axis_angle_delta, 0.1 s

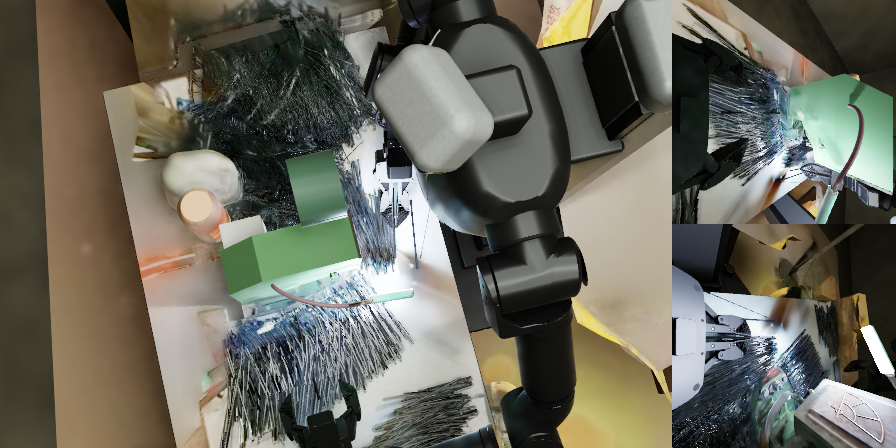R 116 26 40, 15 72 -68, 98 -21 -1, 3. L 357 308 108, 3 -75 -67, -100 -4 -1, 92. Camera 306 282 1739, -4 -16 -99, -97 24 0

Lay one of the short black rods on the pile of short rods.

right position: 1.1 0.0 1.3; rotation: 0.56 -0.83 -0.03 1.2; gripper: 0.0
left position: 0.0 0.0 0.0
